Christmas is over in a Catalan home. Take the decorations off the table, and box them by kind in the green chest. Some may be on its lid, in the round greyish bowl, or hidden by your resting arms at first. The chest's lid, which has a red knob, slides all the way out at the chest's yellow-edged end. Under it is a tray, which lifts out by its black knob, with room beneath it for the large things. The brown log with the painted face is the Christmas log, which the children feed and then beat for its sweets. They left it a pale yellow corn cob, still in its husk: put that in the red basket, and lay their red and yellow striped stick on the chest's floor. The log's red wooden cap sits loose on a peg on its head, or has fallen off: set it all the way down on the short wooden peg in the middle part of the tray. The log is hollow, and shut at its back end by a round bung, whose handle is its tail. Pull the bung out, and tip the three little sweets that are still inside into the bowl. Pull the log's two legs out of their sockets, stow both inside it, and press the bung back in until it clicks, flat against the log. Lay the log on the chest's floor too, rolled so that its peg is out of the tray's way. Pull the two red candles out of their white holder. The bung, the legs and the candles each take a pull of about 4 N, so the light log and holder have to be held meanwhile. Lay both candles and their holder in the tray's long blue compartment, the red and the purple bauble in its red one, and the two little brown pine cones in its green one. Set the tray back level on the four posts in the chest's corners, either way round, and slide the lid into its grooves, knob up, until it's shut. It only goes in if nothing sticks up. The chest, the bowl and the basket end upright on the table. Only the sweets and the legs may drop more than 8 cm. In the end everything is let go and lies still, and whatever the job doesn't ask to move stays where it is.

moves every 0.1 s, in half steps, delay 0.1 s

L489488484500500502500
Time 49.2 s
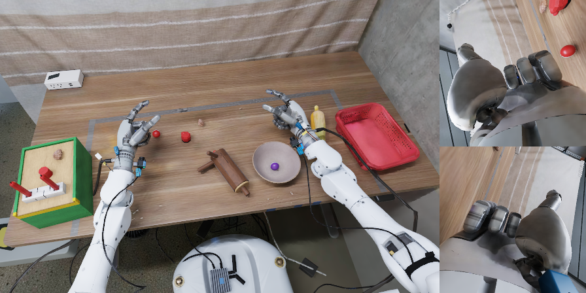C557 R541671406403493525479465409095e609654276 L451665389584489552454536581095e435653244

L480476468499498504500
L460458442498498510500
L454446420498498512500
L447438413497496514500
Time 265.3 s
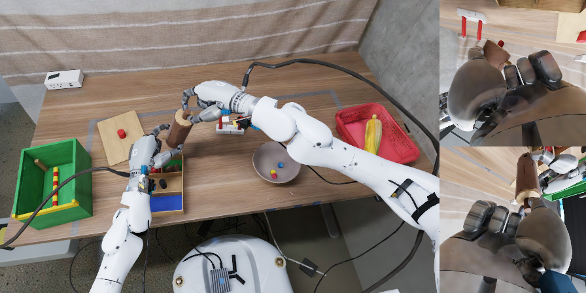C557 R480643370443582503533527409015e611634304 L466678372553559561444470577057e438657224

R500508500 L504496499
R500506498 L504496499
R500506500 L504496499
R500506500 L504496501
R500506500 L504496501
R502506500 L504496501
R502506500 L504496501
R502506500 L504496501
R502506500 L504496501
R502506500 L504496501
R502506500500500500532 L504498501
R502506500500500500532 L504498501
R502508500500502500521 L502498500
R500508498 L490504500
R501506496 L489504502
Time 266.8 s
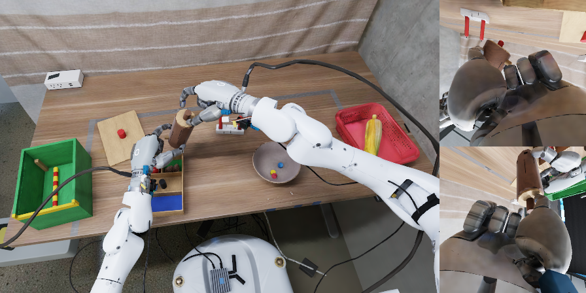C557 R480643370443582504532527409041e611634304 L468677371554558561445470578057e439657224

R501506496 L489502502
R500504498 L491500502
R527464497498500500529 L491500502
R556422496500500500529 L494500501
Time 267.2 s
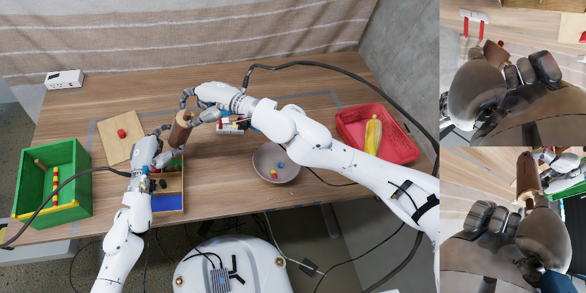C557 R480643369443582503533526409048e611634303 L467677372553558561444470577057e439657224

R543424508506502501514
R516458511506502501500 L502506498
R501486504 L502506498
R501488504 L502506498
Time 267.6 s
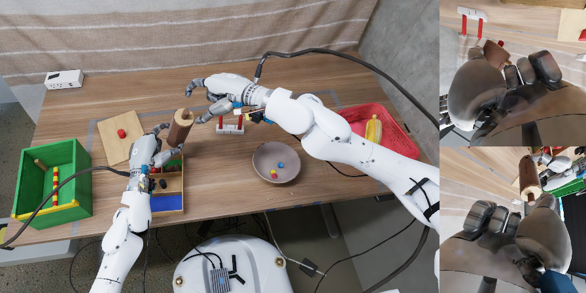C557 R486635369444583503533525409069e616630303 L466677372553558562444470577057e438657224

R501488504 L502504498
R501488504 L502504498
R499488504
R500492502
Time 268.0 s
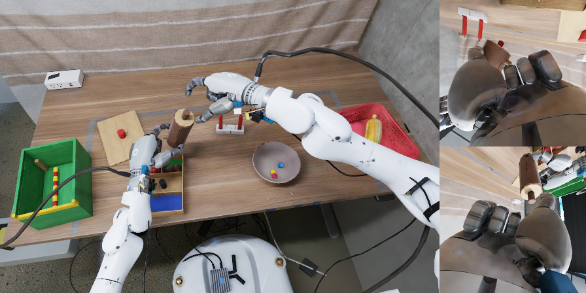C557 R487635369444583503533526409069e616630303 L467677372553558561444470577057e439657224

R500496502
hold
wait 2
L484490501492496499490
L467480502484494499490
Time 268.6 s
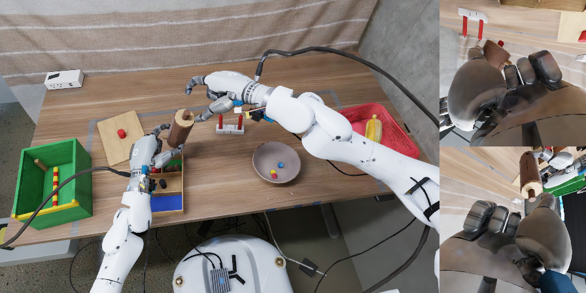C557 R487634369443582504532526409069e616630304 L467678372553559561444472577057e438657224

L446460504480490498490
L434452506476488500490
L442454505480490500490
L442452505482490501490
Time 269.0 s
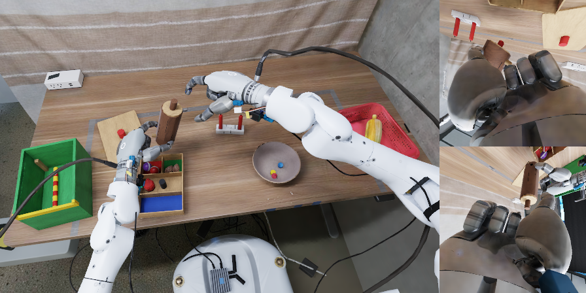C557 R487634369443582504532526409069e616630304 L457673372550569553438486578057e435655222

L438454503476488500490
L444456504482490499490
L443458498482490499490
L435472488472488499490
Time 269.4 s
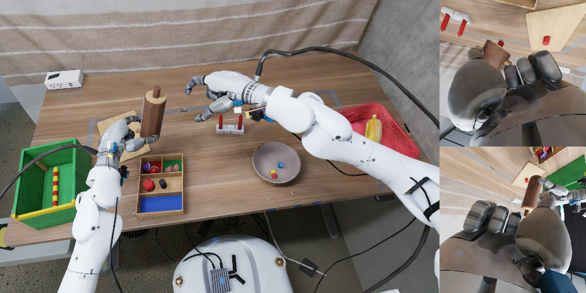C557 R487634369443582504532526409069e616630304 L446668371548576543433500574057e430651225

L446472494482490501490
L448468494484490501490
L440482485472488499490
L447478490482490501490
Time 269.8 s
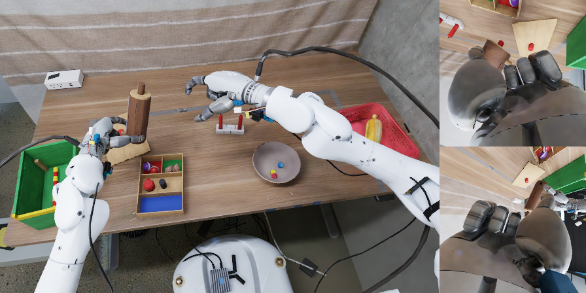C557 R486634369443582504532526409069e616630304 L436666368546583531428514568057e423646230

L448472494484490501490
L442484483472490499490
L449480492480490500490
L447480490482490501490
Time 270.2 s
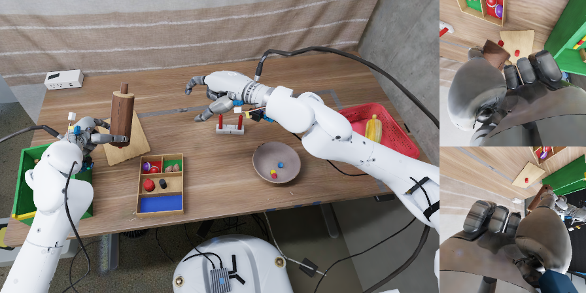C557 R486634369443582504532526409069e616630304 L425663365545587520424526559057e415637237

L444492475472490499490
L446490484480490500490
L448490482482490501490
L447502468474488499490
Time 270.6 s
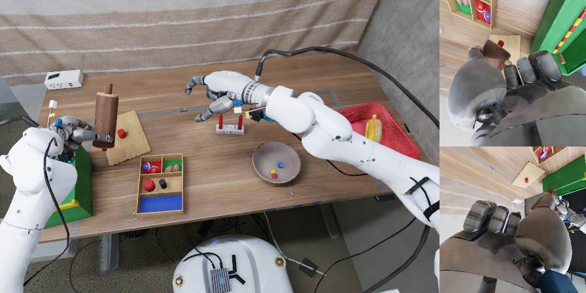C557 R486634369443582504532526409069e616630304 L415662360545589509421535549057e409627242

L448498474477490502490
L448496474478490500490
L443500465472488499490
L448498474478490500490
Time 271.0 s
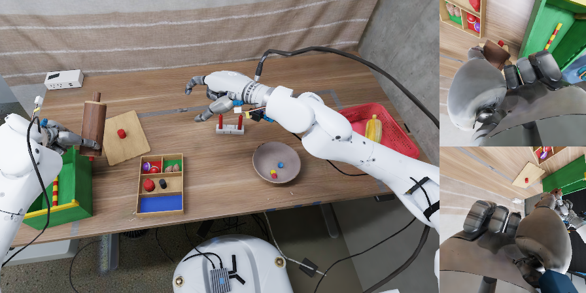C557 R486634369443582504532526409069e616630304 L406663353546589495418544536057e405618245

L448496476480490500490
L443502465474488499490
L449500470477490502490
L453500467480490500490
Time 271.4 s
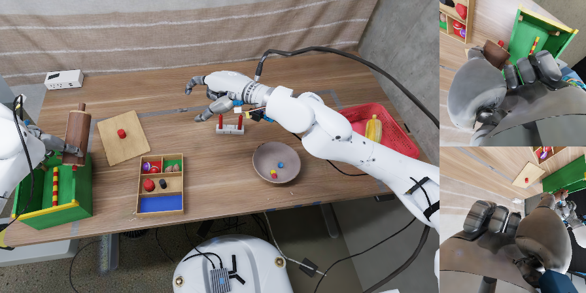C557 R486634369443582504532526409069e616630304 L396664347547587483416550522057e403609249

L453504457476490500490
L449504456476490500490e492454513
L455504457478490500490e492448511
L455502459481490503490
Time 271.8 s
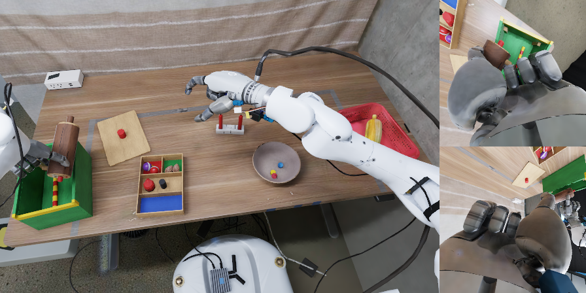C557 R486634369443582504532526409069e616630304 L388666338550582472416554508057e402602252

L464502465484492501490
L471502472486494499490
L476500477490496500490
L479498482492496500490
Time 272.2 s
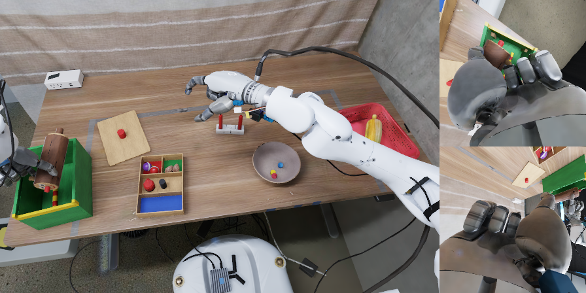C557 R486634369443582504532526409069e616630304 L382667331551579465416554498057e401595253

L485500485492496500490
L486498489494496501490
L489498492496498499490
L492500490496498499490
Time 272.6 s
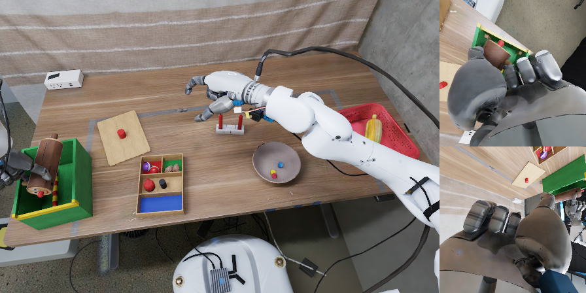C557 R486634369443582504532526409069e616630304 L379667328552577462416554494057e401592254

L490500490494498499490
L491500492
L494498497
hold
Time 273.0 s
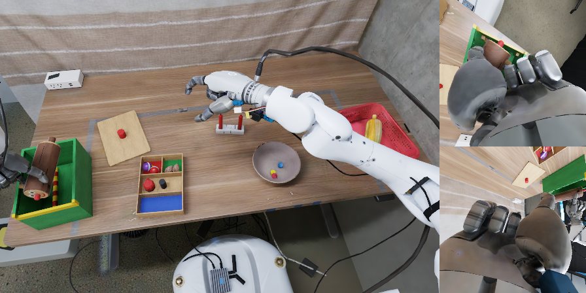C557 R486634369443582504532526409069e616630304 L377668326553575460416554491057e401591255

hold
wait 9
L501504504496498501490
L504508509493496503490
L508528510494494501490
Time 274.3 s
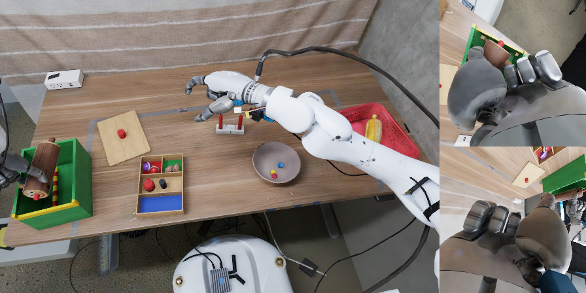C557 R486634369443582504532526409069e616630304 L377668327552575460416553490057e401591257

L511546506492492500490
L510564502492492500490
L512572500494492501490e515516531
L510572500496492499490e513514529
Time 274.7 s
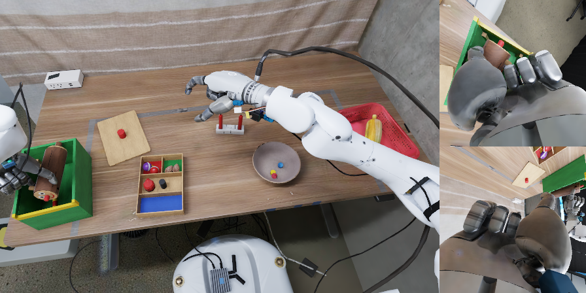C557 R486634369443582504532526409069e616630304 L379677329554574460417553484057e404593263

L504568499496494501490
L504564499496494501490
L509564498498492500490
L506554499500494500490
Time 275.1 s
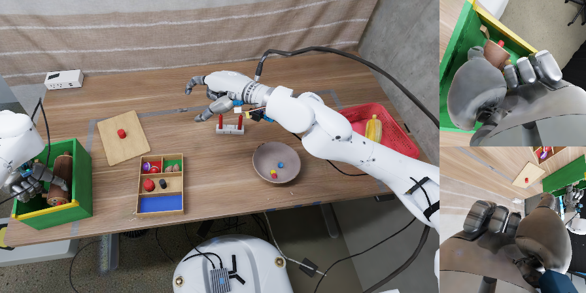C557 R487634369443582504532526409069e616630304 L381690329556573461417552479057e406597268

L505546497
L504530499
L504520499
L504512501498498500516
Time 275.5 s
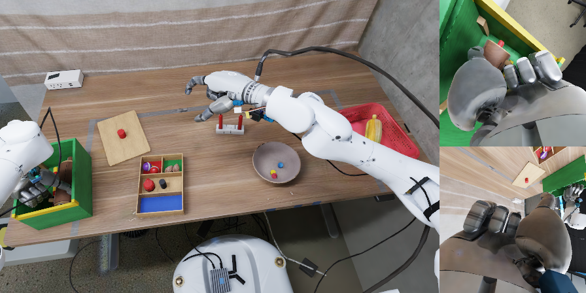C557 R487634369443582504532526409069e616630304 L381697329557573462418552477057e408602269

L506510499498500498516e504496509
L509510498498502498515
L507510493
L507512493
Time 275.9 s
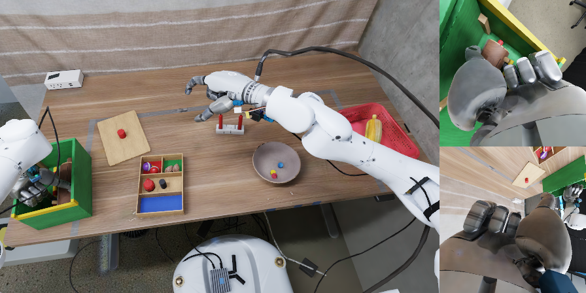C557 R486634369443582504532526409069e616630304 L380697330557573464418552476067e408601270

L507510495
L507510495
L505488495498506500500
L503464494498508500500
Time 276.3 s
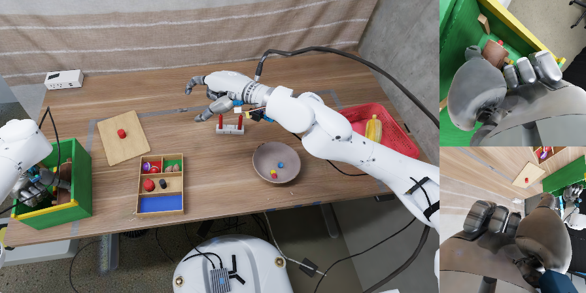C557 R486634369443582504532526409069e616630304 L381697329557573463418552477067e408600270

L495420495500510502500
L491394496501514506500
L486382497506518513500
L488382498507522518500
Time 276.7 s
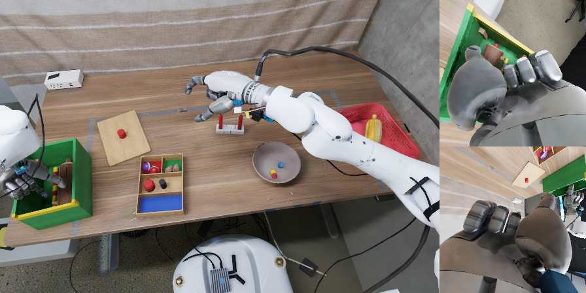C557 R486634369443582504532526409069e616630304 L379681329551575458414549484067e404592265

L493406497505518515500
L498432498504514511500e493450472
L501468496503506507500e496466487
L496488497
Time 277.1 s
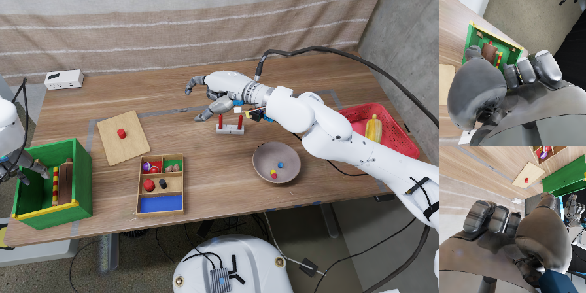C557 R486634369443582504532526409069e616630304 L377664328538582457409541496067e401582258

L501502494
L501504496
L501502496
hold
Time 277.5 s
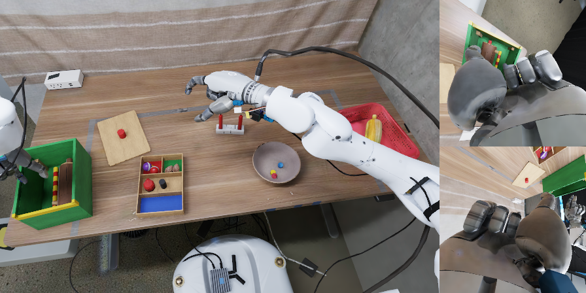C557 R486634369443582504532526409070e616630304 L377663328537582457408540496067e401581257

hold
hold
R497504504502498498500e498500502
R487520514510494492500e488496512
R473544523516490479500e473492525
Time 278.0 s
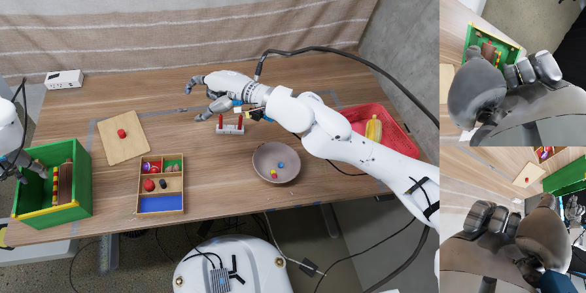C557 R486634370444583505533528410070e615630304 L377663328537582457408540496067e401581257

R464572532523484466500e459484537
R462596538531480455500e449476545
R475620546535476441500e444468549
R494636552540474430500e438462549
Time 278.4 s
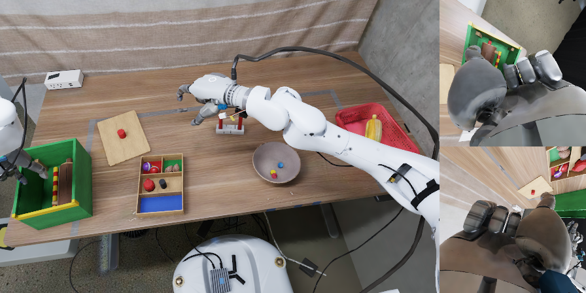C557 R480650377467593517552533421070e607627311 L377663328537582457408540496067e401581257

R520636565541474422500e438454547
R551626577542478418500e441450544
R575600587539482420500e448450537
R588570586534486427500e456454530
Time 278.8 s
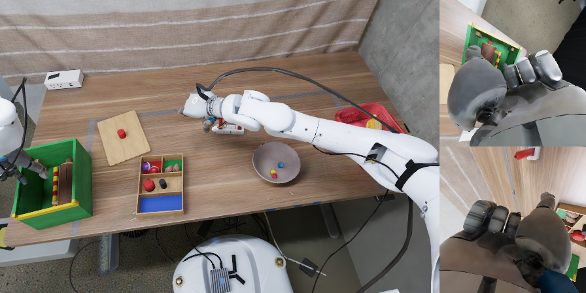C557 R487676391513589544578518441070e596619319 L377663328537582457408540496067e401581257

R579540576527490442500e467462522
R554516551517494464500e481476513
R522504522507498485500e493488505
R505500505
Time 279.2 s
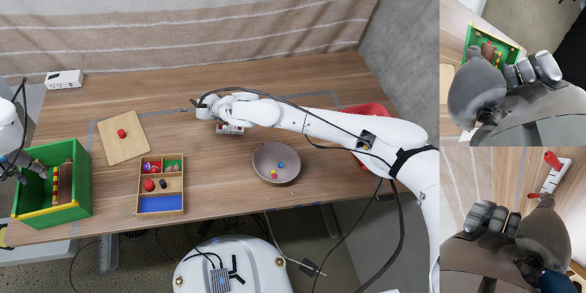C557 R500684403537572558585499447070e590613323 L377663328537582457408540496067e401581257

hold
hold
hold
R505504505500502500469
R506510509500502500469
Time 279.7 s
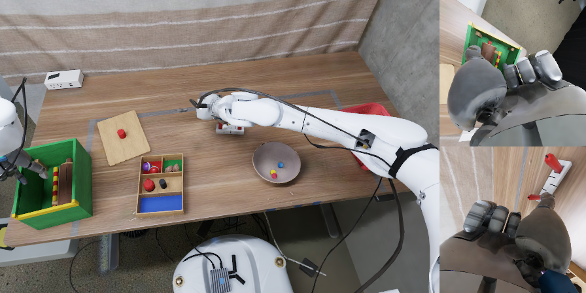C557 R500684404538572559585498447061e589613323 L377663328537582457408540496067e401581257

R512522514502502500490
R512530514
R511526508
R507522505
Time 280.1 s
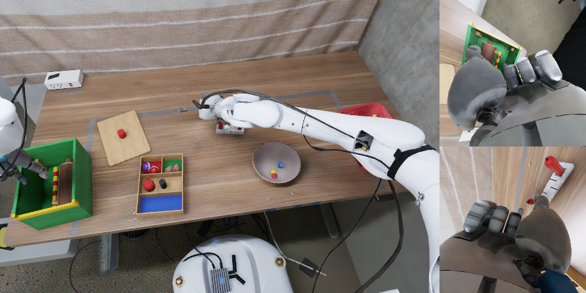C557 R502688406538571559584499446039e589614323 L377663328537582457408540496067e401581257

R503520505
R504520503
R504518503
R504514503
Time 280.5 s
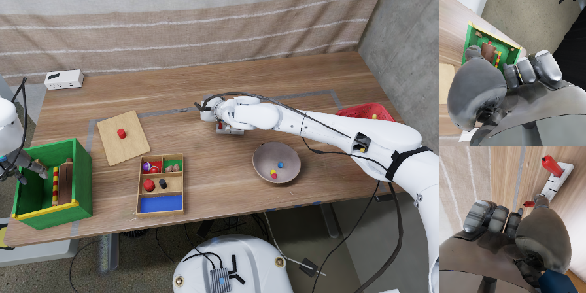C557 R502691407538571559584499447039e588615323 L377663328537582457408540496067e401581257

R504516501
R502516500
R500514500
R500508500500502500461
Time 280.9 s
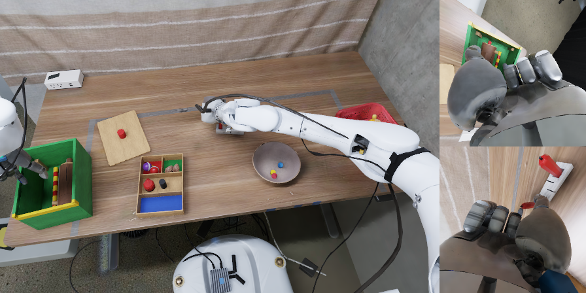C557 R503694407539571559584499446039e588616322 L377663328537582457408540496067e401581257

R500504500500502502461
R502502500500500500492
R502502500500500500492
R502502500500500500492
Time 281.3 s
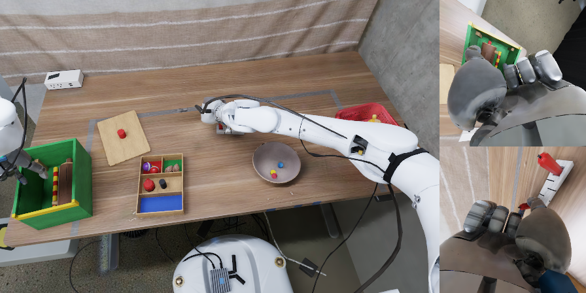C557 R503694408539571559584499446011e588616322 L377663328537582457408540496067e401581257

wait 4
R502496500
R500488500
R500462500
R498436502
R495408505
R495396505
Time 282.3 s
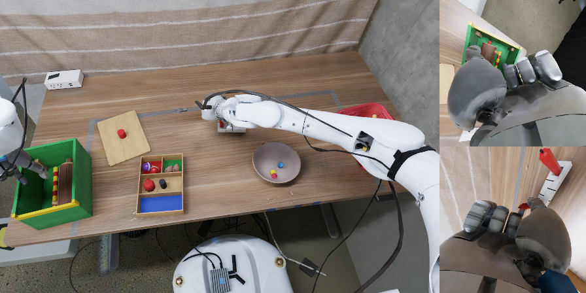C557 R504688407539571558584498446011e590613323 L377663328537582457408540496067e401581257

R493410507
R495432507
R495464503
R498482502
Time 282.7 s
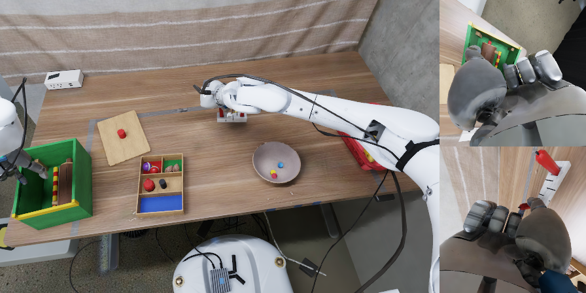C557 R503674407539571558584498446011e592608325 L377663328537582457408540496067e401581257

R498492500
R498494500
R496494501
R496494501
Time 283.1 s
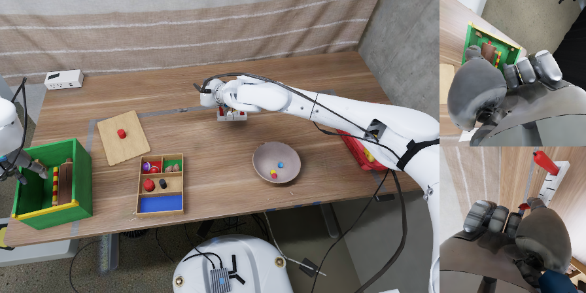C557 R503673407539571559584499446011e592607325 L377663328537582457408540496067e401581257

R498494500
R498496500
hold
hold
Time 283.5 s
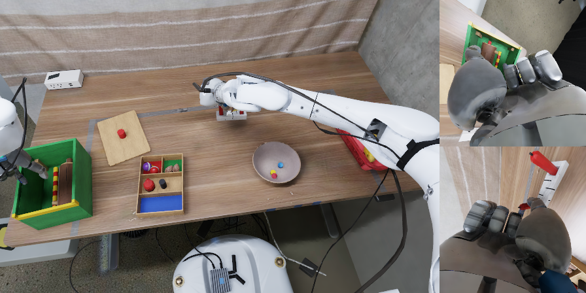C557 R503673407539571559584499446011e593607325 L377663328537582457408540496067e401581257

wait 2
R497494485500494500492 L521502508500500492493
R493488470500486498492 L542502514501500484493
R490484457501480496492 L559502523502500480500
R489480451501478496492 L566500527502500478500
R488482447501478496492 L570502529502500476500e508486522
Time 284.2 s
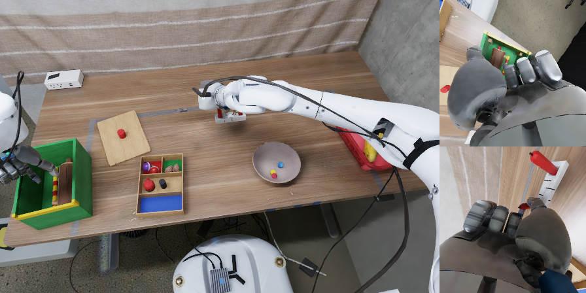C557 R501670401534570562589497455011e596606325 L386664330547577457414550495063e402580259

R494488466500486498492 L543500520503500484500e507482516
R492490464501484496492 L533496518502500488500
R492486454501480496492 L553500520501500482500
R488482445501476496492 L568502527502500478500
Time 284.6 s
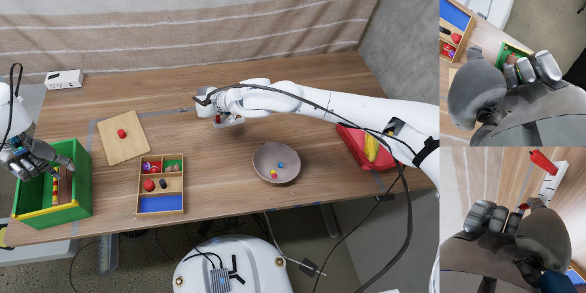C557 R500667393528569566594495466011e600603324 L397664334558570459422562495063e403579262

R494488466501484496492 L543502520503500486500
R494488466501486496492 L541502520503500486500
R492486456501480496492 L559502523504500480500e507494518
R488482445501476496492 L570504527504500476500e510494520
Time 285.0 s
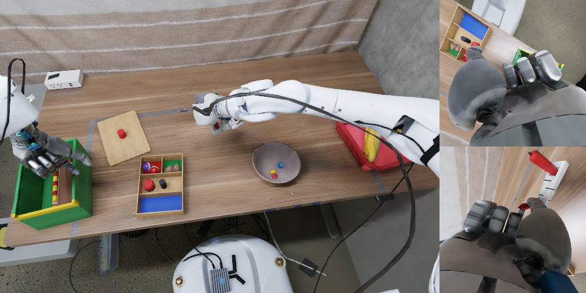C557 R498664385521568570597493478011e602601324 L409664338567562460431572496063e404580265

R494488464500486498492 L537500519503500486500
R492488464500486498492 L537502517501500486500
R492486456501480496492 L557504521502500480500
R488482447501476496492 L571504525502500476500
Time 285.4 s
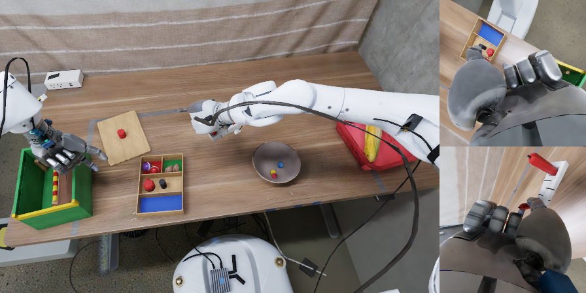C557 R496661376513568572599491491011e605599324 L419665342575553461441581496063e405580268

R494486466501484496492 L543504518503500486500
R494488464501486496492 L543504518503500486500
R492484456501482496492 L559502523504500480500
R488482445501476496492 L570504527502500476500
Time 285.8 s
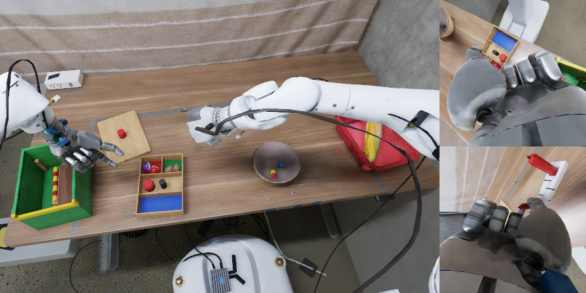C557 R494658368506567574599488503011e605596324 L430665345582543462452588497063e407583271

R492488466500484498492 L543504518501500484500
R492488466500486498492 L543506518503500486500
R492484456501482496492 L559504521504498480500
R488480447501476496492 L571504525502500476500
